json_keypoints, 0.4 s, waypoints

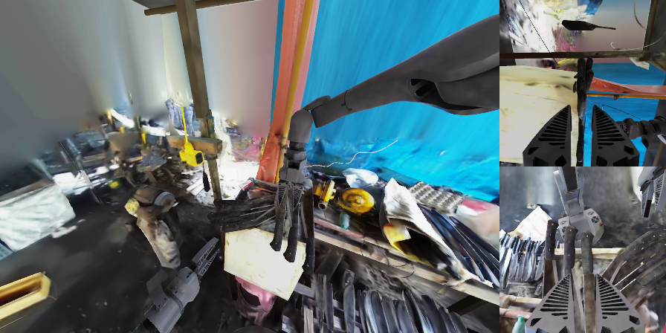R 497 -132 125, -16 5 -99, 33 94 0, 46. L 382 158 26, 89 -45 -7, 6 -3 100, 44. Base. Camera 57 24 563, 87 0 -50, 0 -100 0
{"right": {"points": [516.8, -138.1, 243.3, 486.5, -162.8, 125.2, 508.3, -100.3, 125.1]}, "left": {"points": [275.0, 212.7, 33.9, 383.6, 157.3, 57.6, 379.8, 159.2, -5.8]}, "base": [0.0, 0.0, 0.000]}

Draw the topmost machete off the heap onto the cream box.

{"done": true}
